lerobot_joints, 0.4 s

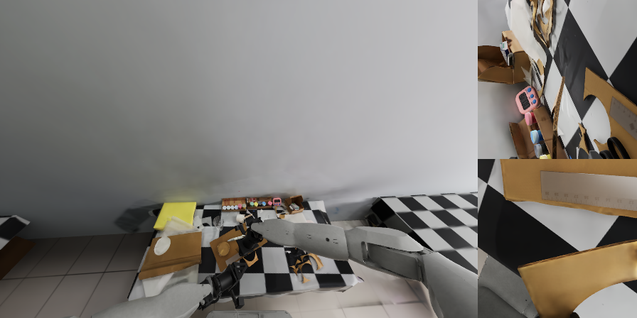R joints -48 -32 94 91 -117 -45 -33, 375 45 150, -22 35 -91, 43 -80 -42, 12. L joints 15 52 -81 -101 -58 7 -12, 314 33 151, 47 -78 -41, -21 35 -91, 32. Torso joints -378. Base. Camera 156 60 973, 77 0 -64, 0 -100 0
{"right_j1.pos": -47.7, "right_j2.pos": -31.5, "right_j3.pos": 94.0, "right_j4.pos": 91.0, "right_j5.pos": -117.3, "right_j6.pos": -45.4, "right_j7.pos": -33.2, "right_grip.pos": 13, "left_j1.pos": 14.9, "left_j2.pos": 51.9, "left_j3.pos": -81.1, "left_j4.pos": -101.2, "left_j5.pos": -58.1, "left_j6.pos": 7.4, "left_j7.pos": -11.8, "left_grip.pos": 36, "t1.pos": -377.8, "forward.pos": 0.0, "left.pos": 0.0, "turn_left.pos": 0.0}

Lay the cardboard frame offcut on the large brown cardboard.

{"right_j1.pos": -47.7, "right_j2.pos": -31.5, "right_j3.pos": 94.0, "right_j4.pos": 91.0, "right_j5.pos": -117.3, "right_j6.pos": -45.4, "right_j7.pos": -33.2, "right_grip.pos": 7, "left_j1.pos": 15.3, "left_j2.pos": 51.1, "left_j3.pos": -81.1, "left_j4.pos": -99.8, "left_j5.pos": -58.1, "left_j6.pos": 7.3, "left_j7.pos": -11.4, "left_grip.pos": 36, "t1.pos": -377.8, "forward.pos": 0.0, "left.pos": 0.0, "turn_left.pos": 0.0}
